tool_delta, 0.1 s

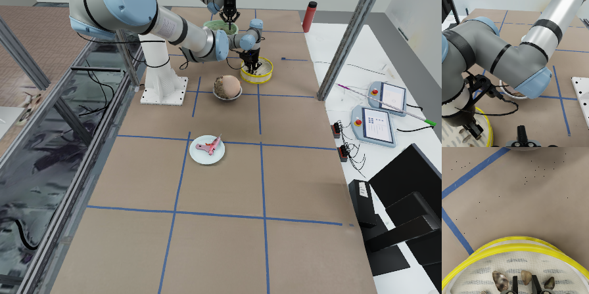R 204 948 1302, 1 100 1, -78 0 63, 22. L 54 698 1390, 1 71 -71, -100 0 -2, 0. Camera 995, 0 82 58, 100 0 0

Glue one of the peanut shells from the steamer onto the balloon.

R501503502500500500501 L500500500
